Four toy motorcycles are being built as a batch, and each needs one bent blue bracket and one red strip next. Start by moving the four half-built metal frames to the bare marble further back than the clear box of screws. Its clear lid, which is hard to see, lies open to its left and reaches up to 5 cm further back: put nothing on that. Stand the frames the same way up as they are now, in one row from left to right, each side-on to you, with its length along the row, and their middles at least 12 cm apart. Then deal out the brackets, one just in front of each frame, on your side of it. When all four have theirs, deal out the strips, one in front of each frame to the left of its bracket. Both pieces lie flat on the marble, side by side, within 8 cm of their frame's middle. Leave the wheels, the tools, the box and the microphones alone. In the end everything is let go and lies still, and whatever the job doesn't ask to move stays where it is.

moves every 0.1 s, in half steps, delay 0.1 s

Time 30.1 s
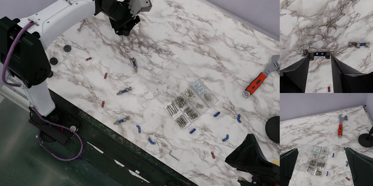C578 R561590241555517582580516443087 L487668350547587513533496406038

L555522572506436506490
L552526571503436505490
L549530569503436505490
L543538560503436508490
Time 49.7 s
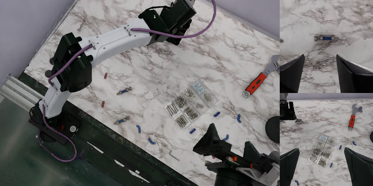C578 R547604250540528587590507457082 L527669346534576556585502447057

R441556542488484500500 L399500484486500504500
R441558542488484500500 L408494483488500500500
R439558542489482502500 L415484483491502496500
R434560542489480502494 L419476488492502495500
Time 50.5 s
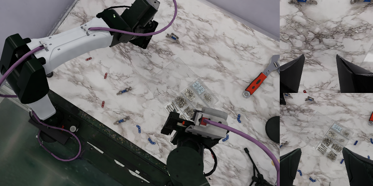C578 R529623262524543587597499474075 L496667340527582550586503448057

R426562540488474503500 L414490481490502499500
R424560541488474503500 L413492479490502499500
R424560541488474503500 L412494478488502500500
R424560541487474501494 L411496476487502501500
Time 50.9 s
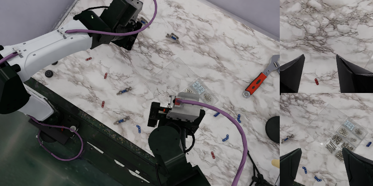C578 R519633268515550585599498484074 L483665337526583549586503449057

R424558541487472501494 L407498474485502502500
R424552541488472500494 L405502470483502504500
R424542544491472501500 L404504464483504506500
R419532547492472503500 L405506463483504506500
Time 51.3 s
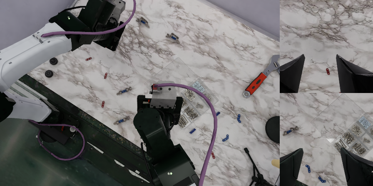C578 R510646273507560580600495495067 L469662336526584548587502450057

R416526551493472504500 L404506462482504505500
R418528550494472506500 L415508464482504505500
R419532547493470504500 L426508466482506505500
R420534546493470504494 L457510470483506504500
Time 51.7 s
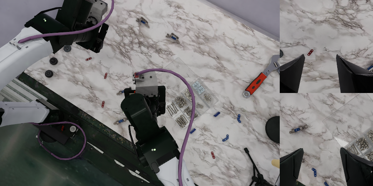C578 R501655279498567575600496506067 L455661333523585547587503451057

R417534548493470504494 L477514475484506501500
R419536547493472504495 L489516476486506500500
R423536542495474503500 L494516480486504500500
R439522532498480504500 L494514483487502499500
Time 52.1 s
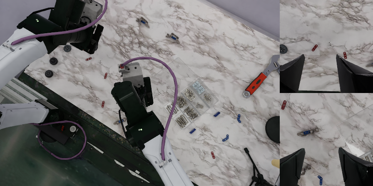C578 R491664286490572569598497518061 L451661332523586545586504449057

R450518525498480504500 L495512484487500499500
R456512524498482504500 L494510487490500499500
R457512525499482503500 L496508490493500500500
R462514522499482503500 L498506494
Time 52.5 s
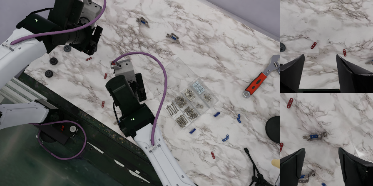C578 R485670288485575564597498525060 L451662330523588542586501449057

R469510515499484503500 L501504497
R474504514499486503500
R476500515502488503500
R479500516502488503500
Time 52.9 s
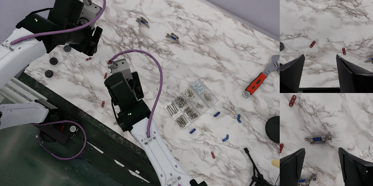C578 R483674289482577561596499529060 L451662329524588540586500449057

R481506512499488503500
R483506514499488503500
R483504514499488503500
R484496512501490502500
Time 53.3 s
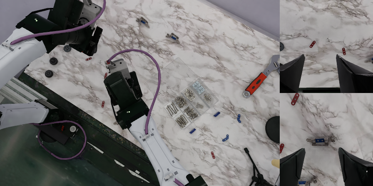C578 R481677289479579558594500534060 L451662329524588540586500449057

R487490513504492502500
R489488512504494502500
R490488511504494502500
R490488511504496502500
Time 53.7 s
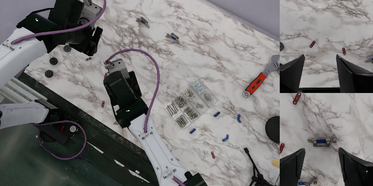C578 R481678289478579557594500535060 L451662329524589540586500449057

R491488513504496502500
R493490512
R495494508
hold
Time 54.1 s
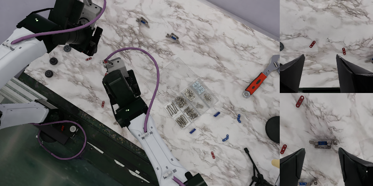C578 R480676291477578558593501537060 L451662329524589540586500449057

hold
hold
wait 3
R503512501
R503524501
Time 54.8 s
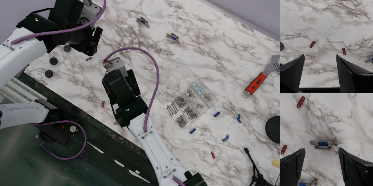C578 R479676291476578558593501537060 L451662329524589540586500449057

R504526500
R507534496
R510538489
R511542488
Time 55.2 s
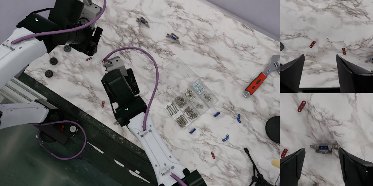C578 R478677293475576560593501537060 L451662329524589540586500449057

R514542484495502496500
R514542484495502496500
R513540482495502496500
R512540485495502496500
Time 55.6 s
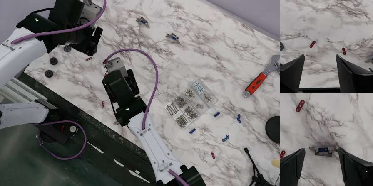C578 R478680293475576560593501537060 L451662329524589540586500449057

R512540485495502496500
R514536484493502497500
R514530481493502497500
R513524482493502497500
